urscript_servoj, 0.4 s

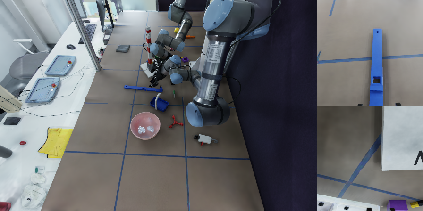R joints 24 -31 72 -132 133 23, 251 -43 69, -64 -32 -70, 45 -89 0, 29. L joints -22 -105 -106 -113 -69 -72, 469 237 77, 60 -1 -80, -3 -100 -1, 48. Camera 360 1117 1016, 3 -58 -82, -100 -4 -2
servoj([0.4209, -0.5422, 1.2651, -2.3116, 2.3269, 0.4008]) # right
rq_move(171) # right
servoj([-0.3870, -1.8372, -1.8463, -1.9720, -1.2104, -1.2526]) # left
rq_move(117) # left

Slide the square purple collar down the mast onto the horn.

servoj([-0.3451, -1.7716, -1.8737, -2.0580, -1.1728, -1.1853]) # left
rq_move(116) # left
